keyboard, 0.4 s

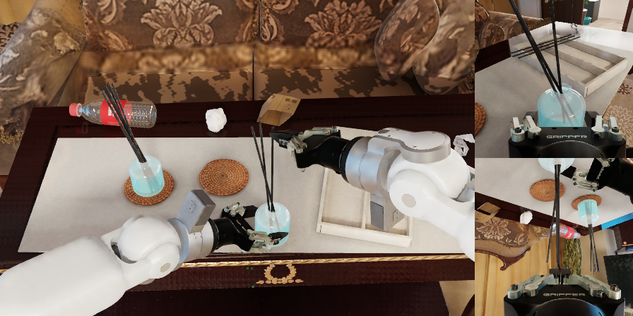R 49 626 650, -61 38 70, -77 -7 -63, 2. L 54 850 635, 71 49 50, 58 0 -82, 68. Camera 886, -2 72 69, 100 2 0

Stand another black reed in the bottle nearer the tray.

R> f1 x2 L> x10
